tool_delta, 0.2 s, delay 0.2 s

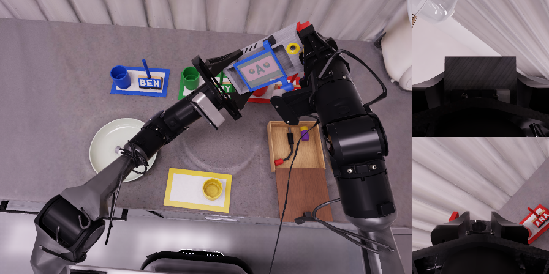R 201 382 314, 9 35 93, 59 73 -33, 33. L 86 458 321, 81 -40 43, -58 -68 45, 70. Camera 762, 1 94 35, 100 -1 0

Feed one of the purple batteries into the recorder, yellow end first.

R509501470500500501501 L500500500500500500459
